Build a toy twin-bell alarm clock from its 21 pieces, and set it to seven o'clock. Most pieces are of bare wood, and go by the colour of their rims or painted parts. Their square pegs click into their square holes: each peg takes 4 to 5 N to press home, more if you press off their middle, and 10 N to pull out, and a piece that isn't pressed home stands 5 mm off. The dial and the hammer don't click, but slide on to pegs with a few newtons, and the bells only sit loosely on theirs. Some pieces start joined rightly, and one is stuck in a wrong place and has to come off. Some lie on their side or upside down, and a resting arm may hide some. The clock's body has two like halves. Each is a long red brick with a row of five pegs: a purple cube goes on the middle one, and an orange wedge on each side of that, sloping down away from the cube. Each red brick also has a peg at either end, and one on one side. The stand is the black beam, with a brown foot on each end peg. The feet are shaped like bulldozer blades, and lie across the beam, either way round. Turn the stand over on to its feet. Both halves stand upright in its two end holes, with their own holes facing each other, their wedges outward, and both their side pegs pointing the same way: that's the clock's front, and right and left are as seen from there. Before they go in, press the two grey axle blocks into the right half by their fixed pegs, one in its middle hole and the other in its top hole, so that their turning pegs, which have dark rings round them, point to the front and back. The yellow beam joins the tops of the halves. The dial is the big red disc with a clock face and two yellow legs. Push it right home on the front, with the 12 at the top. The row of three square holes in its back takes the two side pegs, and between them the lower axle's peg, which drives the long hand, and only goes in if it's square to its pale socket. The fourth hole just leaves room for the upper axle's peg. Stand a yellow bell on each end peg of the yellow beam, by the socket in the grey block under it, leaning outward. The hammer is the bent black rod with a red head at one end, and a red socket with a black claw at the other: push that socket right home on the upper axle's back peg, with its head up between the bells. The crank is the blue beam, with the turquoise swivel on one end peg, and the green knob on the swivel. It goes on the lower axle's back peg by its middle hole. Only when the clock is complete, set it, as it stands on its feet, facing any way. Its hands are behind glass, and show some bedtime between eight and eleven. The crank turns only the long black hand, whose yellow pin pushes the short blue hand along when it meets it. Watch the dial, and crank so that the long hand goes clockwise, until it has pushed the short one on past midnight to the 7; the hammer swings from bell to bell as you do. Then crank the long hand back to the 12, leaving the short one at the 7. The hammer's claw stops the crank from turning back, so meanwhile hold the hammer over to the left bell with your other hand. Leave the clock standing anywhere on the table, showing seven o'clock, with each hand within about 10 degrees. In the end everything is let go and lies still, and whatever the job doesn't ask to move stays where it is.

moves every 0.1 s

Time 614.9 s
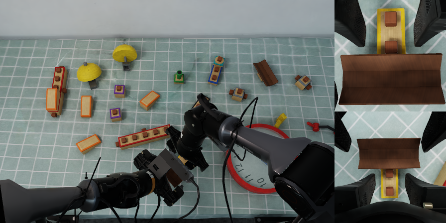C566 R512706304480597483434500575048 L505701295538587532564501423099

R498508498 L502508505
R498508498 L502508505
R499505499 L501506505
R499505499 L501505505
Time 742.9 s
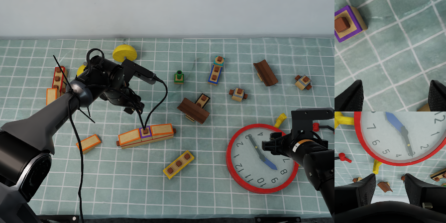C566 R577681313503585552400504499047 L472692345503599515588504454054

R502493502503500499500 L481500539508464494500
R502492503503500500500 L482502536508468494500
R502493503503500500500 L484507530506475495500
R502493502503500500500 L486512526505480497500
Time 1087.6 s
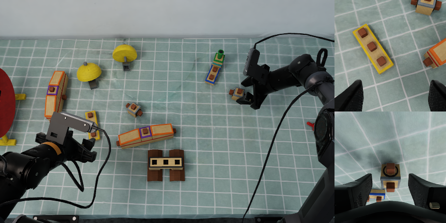C566 R561707357453587516467500406058 L450678313520582553593500464055

R496507501
R496507501
R496508501
R496507501
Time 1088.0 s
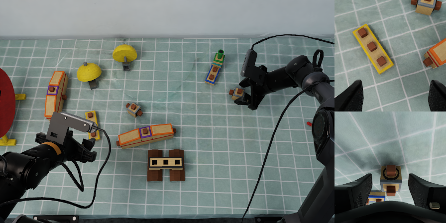C566 R560709358453587517467500406058 L450678313520582553593500464055

R497506501
R498504500
R499503500
hold
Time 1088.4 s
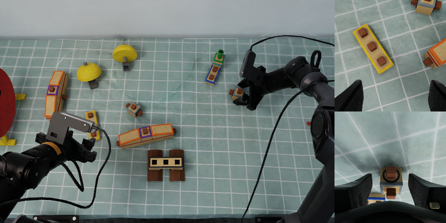C566 R560710358453587517467500406058 L450678313520582553593500464055

hold
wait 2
R499500500499500501460
R499500500499500501460
R500499500500500500460
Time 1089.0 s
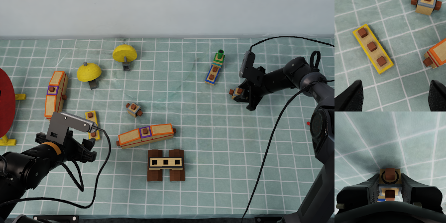C566 R560711358453587516467499406031 L450678313520582553593500464055

R500498500500500500470
R500498500500500500470
R500498500500500500470
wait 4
R499491500
R499484500
R492478499497503498490
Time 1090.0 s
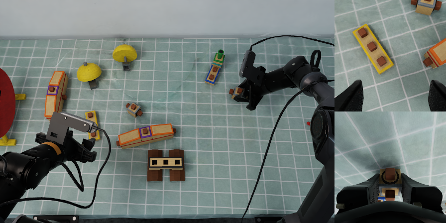C566 R559709358453587516466499406031 L450678313520582553593500464055

R486474498496505496490
R475478496494511493490
R468483495493514490490
R463488496495518489490
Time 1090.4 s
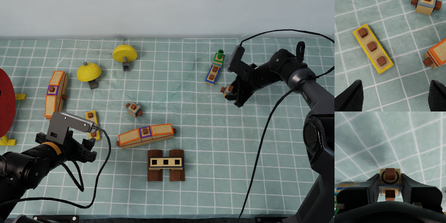C566 R550703355461591512456494410031 L450678313520582553593500464055

R462490498498520489490
R460491501502522492490
R458492502505522494490
R453494501507521498490
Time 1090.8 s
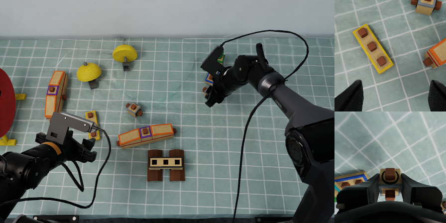C566 R535701354475595519437498422031 L450678313520582553593500464055

R449496498509520500490
R444499494510519505490
R439500491511517508490
R443502489510514511490
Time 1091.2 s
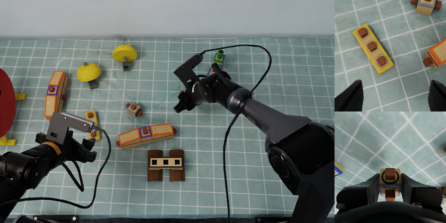C566 R515702350477592532423503436031 L450678313520582553593500464055

R448505488508510512490
R463513491506506509490
R476520495504504506490
R488519499502502504490
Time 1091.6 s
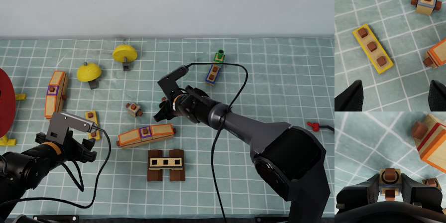C566 R503706347472588539418499443031 L450678313520582553593500464055

R494516501
R497509503
R498504503
R499501503
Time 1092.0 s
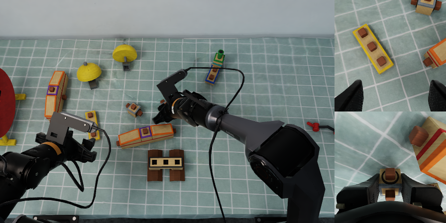C566 R503709346471587539418498443031 L450678313520582553593500464055

R499500502
R499501502
R499501502
R499500502
R499500502
R499501502
R499500502
R499500502
R499500502
R499501503
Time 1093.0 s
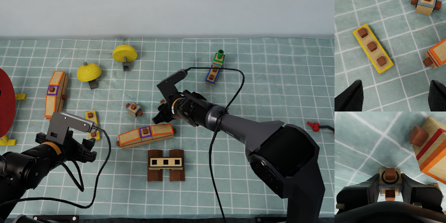C566 R503709346471587539418498443031 L450678313520582553593500464055

R499500502
R500500502
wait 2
R500500502
R500500502
hold
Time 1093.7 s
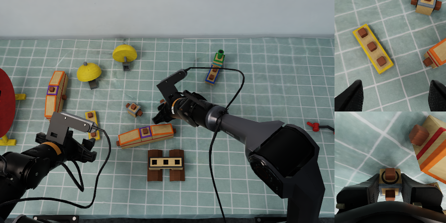C566 R502709347470587540418498443031 L450678313520582553593500464055

hold
hold
hold
R500501501500500500529 L498501505500499500500
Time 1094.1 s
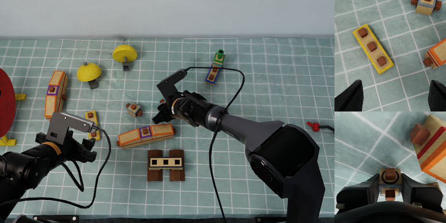C566 R502709347470587540418499442033 L450678313520582554593500464055

R500501501500500500529 L496502510499498500500
R503494498500500500523 L491505521498496500500
R506487495500501500505 L488506531498495500500
R516476491 L479512542498493499500
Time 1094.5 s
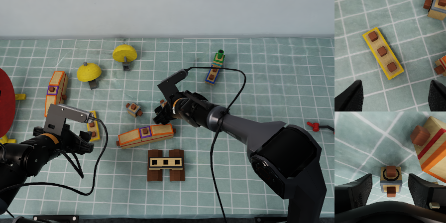C566 R503708346470587540418499443058 L446679319517583552595500469055

R524466489501503500500 L472516548499492499500
R538458485501505500500 L464520549499490500500
R548454481501506500500 L460523547499490500500
R555456476500507500500 L455525542499490500500
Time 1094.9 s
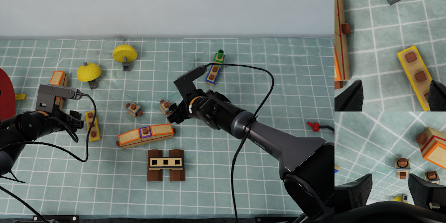C566 R516694342472585544415500447058 L434687334512585551598498480055

R557459472500507500500 L453527538499490501500
R558465466500508500500 L457527531499491501500
R558470462501508500500 L462527525500492501500
R557477457501508501500 L471524519500494501500
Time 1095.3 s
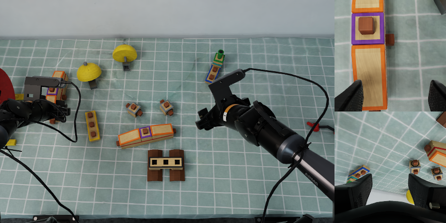C566 R535681331476584549411500455058 L421696343506586550599499490055

R556482454501507501500 L477522516500495501500
R547490456500506501500 L486517512500497501500
R539495459500506501500 L492514509
R528500466499504501500 L496508506
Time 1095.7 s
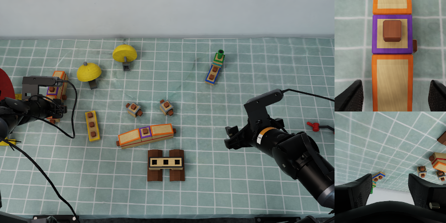C566 R550677318478582553407500463058 L417701347504586551600500492055

R522502472499503501500 L497505504
R514502480499502500500 L498503503
R509502485 L498502502
R505501490 L498502502
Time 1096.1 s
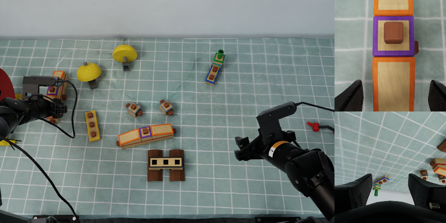C566 R555678312479582554406499465058 L417701347504586551600500492055

R503501494 L498502502
R501500496 L499502501
R500500497 L499503501
R500500497 L499503501
R500500497 L499503501
R500500497 L499503501
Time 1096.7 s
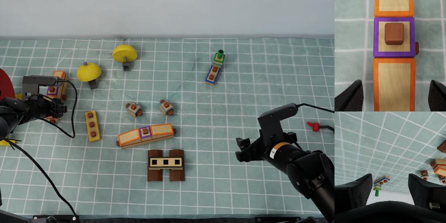C566 R556678312480582554406499466058 L417701347504586551600500493055

R500500497 L499503501
R500500497 L499502501
hold
hold
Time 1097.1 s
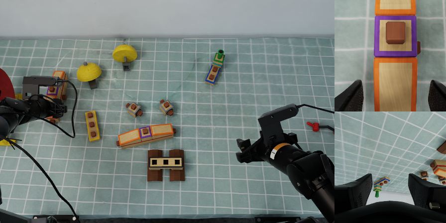C566 R556678311480582553406499466058 L416702347504586551600500493055

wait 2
L500503502
L500505503
L500507504
L501507505
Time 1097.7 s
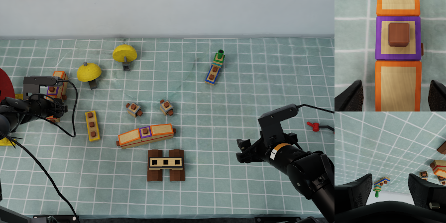C566 R556678311480582553406499465058 L416704348504586550600500494055

L501507505
L501504504
L501505504
L502505504
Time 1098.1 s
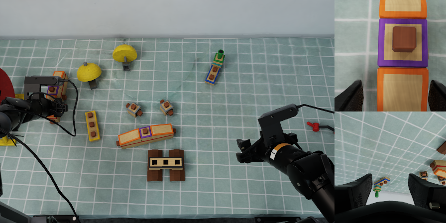C566 R556678311480582553406499465058 L415706350503586551600500494055

L502507505
L503507505
L503505504
L503505504
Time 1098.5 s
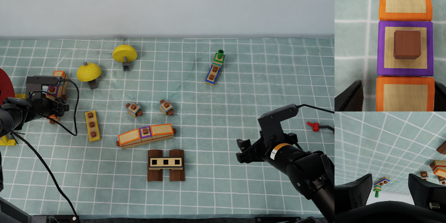C566 R556678311480582553406499465058 L415708351503586551600500494055

L503506504
L503507505
L503506504
L503505503
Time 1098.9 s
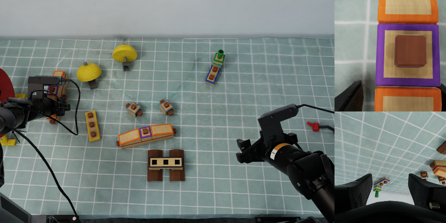C566 R556678311480582553406499465058 L415710352503586551600500495055

L503503502
L503501501
L504500501
L504500501
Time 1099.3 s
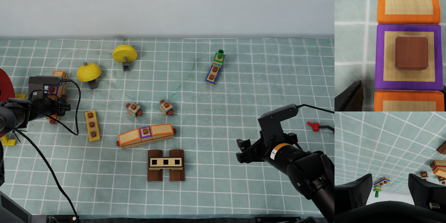C566 R556678311480582553406499465058 L415710353503586551600500494055

L504500501
L503500500
L503500500
L502500500
L502500500
L503500500
L502500500
L502500500
L502500500
L502500500
L502500500
L502500500
L502500500
L502500500
L502500500
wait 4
L501500499500500500460
L501500499499500500460
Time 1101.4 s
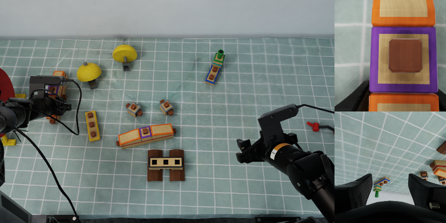C566 R556678311480582553406499465058 L416710353503586551600500494036

L501500499499500500460
L500500499500499500469
L500500499500500500469
L500500499500500500469
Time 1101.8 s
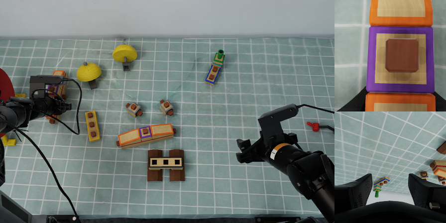C566 R556678311480582553406499465058 L416710353503586551600500494031

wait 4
L500498499
L500495499
L501490499
L501485500
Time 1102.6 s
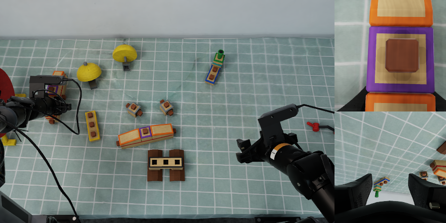C566 R556678311480582553406499465058 L416710352502587550600500495031

L501473502501501499490
L502462504
L510451508502504500490
L517446509502506500490
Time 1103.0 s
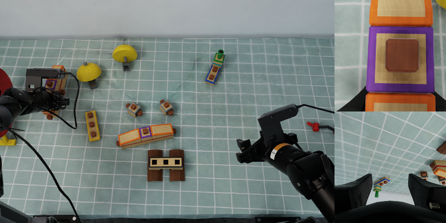C566 R556678311480582553406499465058 L419700353506587549600498492031

L532452512502511501490
L545461513502515501490
L554472512501518501490
L557477511502518501490
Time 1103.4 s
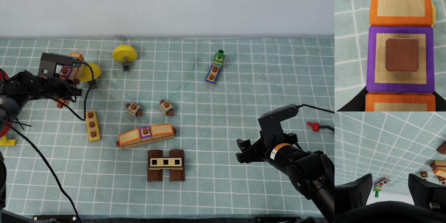C566 R556678311480582553406499465058 L434690357514587547597498474031

L558480509502518501490
L558482507502518500490
L559485503502518500490
L559487501501519500490
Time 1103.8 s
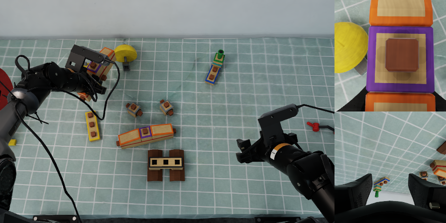C566 R556678311480582553406499465058 L454685358525586544589498454031

L560488497501519501490
L559487494502519501490
L559488491502518501490
L558488489502518501490
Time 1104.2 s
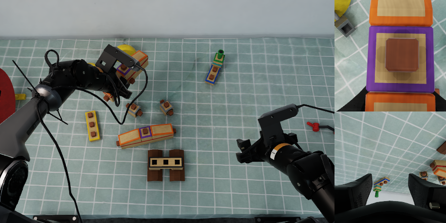C566 R556678311480582553406499465058 L475683354533586538577498436031

L557490485502518501490
L556492482502518501490
L553502481502518501490
L551510480502517501490
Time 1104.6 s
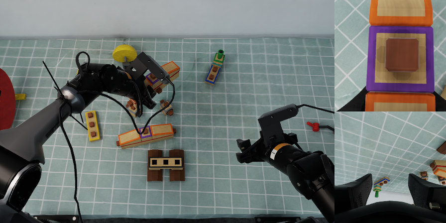C566 R556678311480582553406499465058 L494683347540587530562499421031

L534523487502511501490
L519530496502505499490
L507530502503501499490
L501527504
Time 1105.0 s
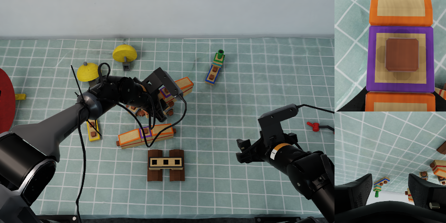C566 R556678311480582553406499465058 L500693344541587526555499417031

L500518504
L500511504
L500504504
L500500503
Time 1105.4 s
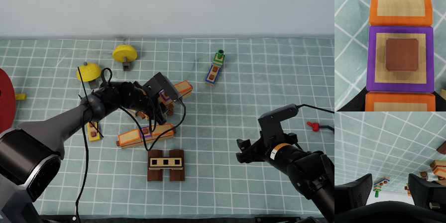C566 R556678311480582553406499465058 L500698344541587527555500417031

L500498503
L500498503
L500498502
L500498502
L500498503
L500498502
L500498502
L500498502
L500498502
L500498502
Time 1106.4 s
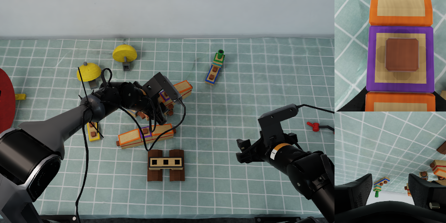C566 R556678311480582553406499465058 L500698344541587528555500417031

L500498502
L500498502
L500498501
L500498501
L500498501
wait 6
L499500501
L499501501500499499490
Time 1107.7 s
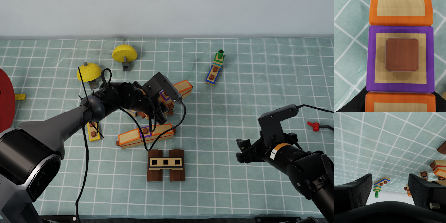C566 R556678311480582553406499465058 L500698344541586528556501417031

L499502501
L498503501
L498503501
L498504501
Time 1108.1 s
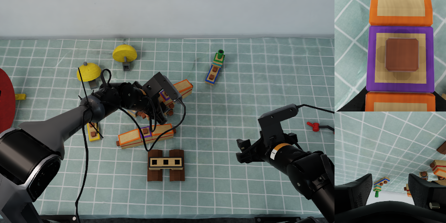C566 R556678311480582553406499465058 L501698344542586529556500417031

L497504501
L497504500
L497504500
L498504500
L498504500
L498504500
L498504500
L498504500
L498504500
L498504500
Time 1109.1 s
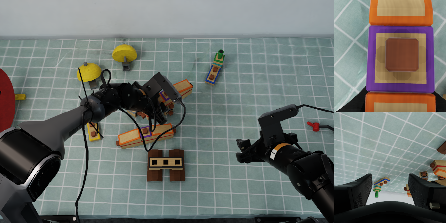C566 R556678311480582553406499465058 L500698345542586529556500417031

L498503500
L499502500
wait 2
L499502500
L498503500
L498503500
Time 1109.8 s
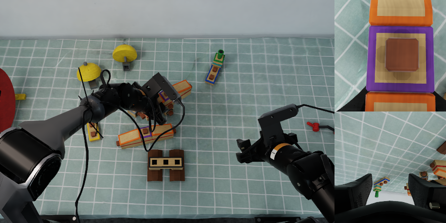C566 R556678311480582553406499465058 L500699345542586529556500417031

L499503500
L500503500
L500503500
L500503500
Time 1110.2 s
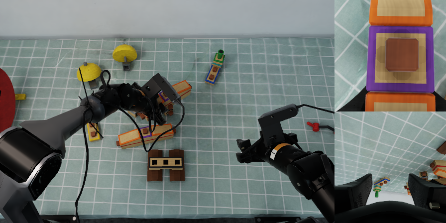C566 R556678311480582553406499465058 L500700345542586529556500417031

L500504499
L500504499
L500504499
L499512497498500501490
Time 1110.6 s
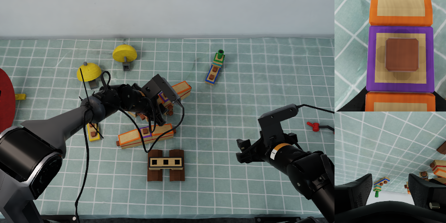C566 R556678311480582553406499465058 L500701345542586529556500417031

L497521494496500502490
L495526490494501503490
L493532486492501505490
L491537482490502506490
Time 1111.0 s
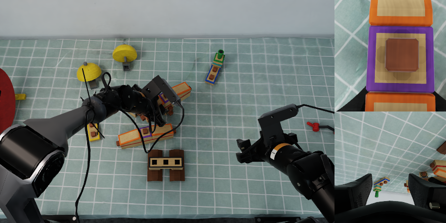C566 R556678311480582553406499465058 L500703345542586529556500417031

L489542479488502507490
L490541479489502507490
L490540479489501507490
L490540479489501507490
L489540479489502507490
L493527487493501505490
L496513493497500502490
L499505497499500501490
L501496501501500499490
L501498501
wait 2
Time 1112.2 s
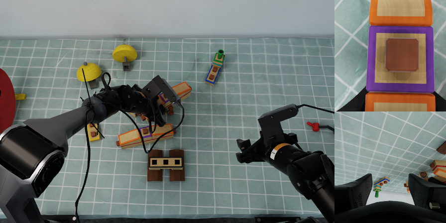C566 R556678311480582553406499465058 L500702345543586529556500417031

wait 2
L500494500
L500489500
L495481503500497500490
L491472507500494500490
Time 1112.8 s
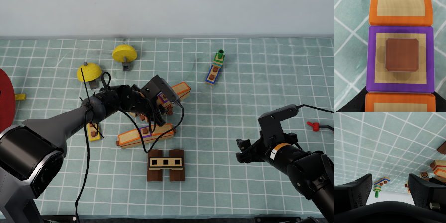C566 R556678311480582553406499465058 L499701345541586528558499419031

L479468516501487500490
L469469524501481500490
L466479525501479500490
L468487523502480500490
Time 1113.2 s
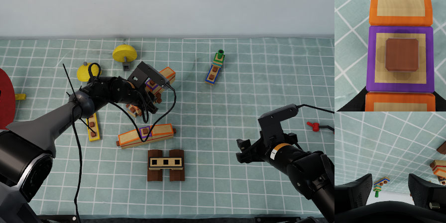C566 R556678311480582553406499465058 L489695351534587536573499432031

L479497516502487500490
L488505511503492500490
L495507506503496500490
L497509503
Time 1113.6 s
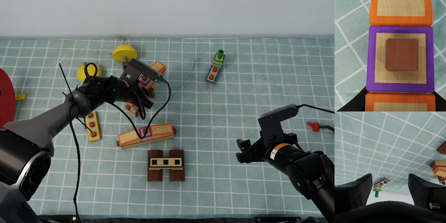C566 R556678311480582553406499465058 L485696354531586540580500439031

L499506502
L500502501
hold
hold
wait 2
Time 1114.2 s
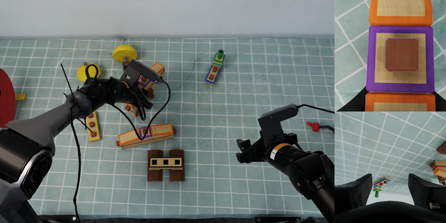C566 R556678311480582553406499465058 L485698355530586541580500440031

L501500501
L501502500
L501503500
L501503500
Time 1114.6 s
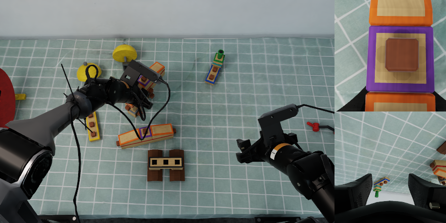C566 R556678311480582553406499465058 L485698355530586541580501440031

L501504500
L501504499
L500504499
L501502499
